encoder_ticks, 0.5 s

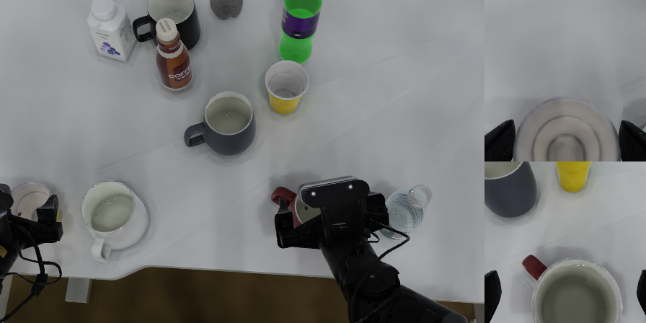R joints 57 73 -34 -65 32 90, 259 -118 126, 71 19 -67, 26 -96 0, 99. L joints 2 51 -12 0 6 1, 239 316 90, 75 3 -66, 5 -100 0, 73. Camera 20 -22 891, 36 2 -93, 6 -100 0
2693,2884,1658,1306,2414,3067,99,2076,2633,1909,2043,2111,2057,73

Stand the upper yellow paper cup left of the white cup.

2693,2884,1658,1306,2414,3067,100,2076,2634,1907,2047,2118,2053,88
